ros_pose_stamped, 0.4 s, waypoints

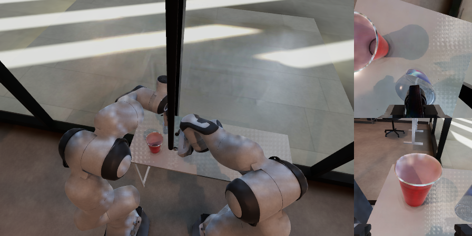R 380 9 146, 2 71 -70, 100 0 3, 77. L 513 82 194, -2 -1 -100, 98 22 -2, 17. Camera -121 -13 1094, 57 3 -82, 9 -100 3
right_pose: {position: {x: 0.3798, y: 0.0094, z: 0.1465}, orientation: {x: -0.649, y: -0.656, z: -0.280, w: 0.264}}
right_gripper: {position: 0.0765}
left_pose: {position: {x: 0.5128, y: 0.0822, z: 0.1939}, orientation: {x: -0.625, y: -0.780, z: 0.008, w: 0.005}}
left_gripper: {position: 0.0166}

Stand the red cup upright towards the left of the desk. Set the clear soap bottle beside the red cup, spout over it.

right_pose: {position: {x: 0.3856, y: -0.0160, z: 0.1282}, orientation: {x: -0.602, y: -0.570, z: -0.404, w: 0.385}}
right_gripper: {position: 0.0777}
left_pose: {position: {x: 0.4304, y: 0.0417, z: 0.1928}, orientation: {x: -0.613, y: -0.790, z: 0.003, w: 0.000}}
left_gripper: {position: 0.0121}
